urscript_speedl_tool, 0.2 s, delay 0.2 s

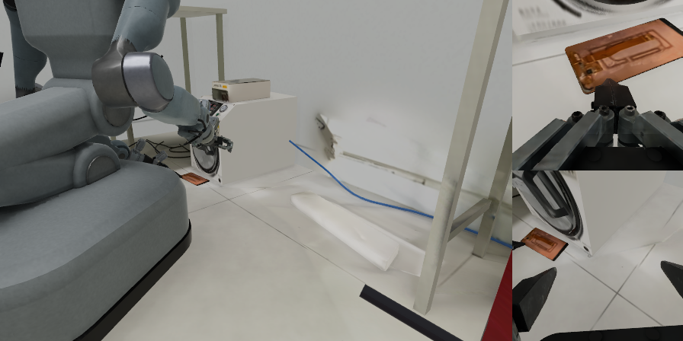R -144 382 1157, 15 61 78, 98 0 -19, 101. L -354 588 1405, 79 53 32, 37 1 -93, 0. Camera 599, 0 37 93, 100 0 0

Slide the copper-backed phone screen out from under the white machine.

speedl(in_tool([0.000, 0.000, 0.000, 0.00, 0.00, 0.00]), a=5) # right
rq_move(0) # right
speedl(in_tool([-0.028, 0.008, -0.039, 0.00, 0.00, 0.00]), a=5) # left
rq_move(255) # left
